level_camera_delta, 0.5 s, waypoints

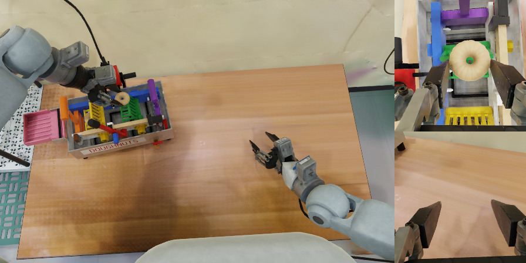R 194 876 339, -40 49 78, 89 -1 46, 59. L -226 772 423, 44 89 12, 20 3 -98, 43. Camera 965, 0 92 38, 100 0 0

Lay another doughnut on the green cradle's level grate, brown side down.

R500500500500500500501 L485535499493498509494
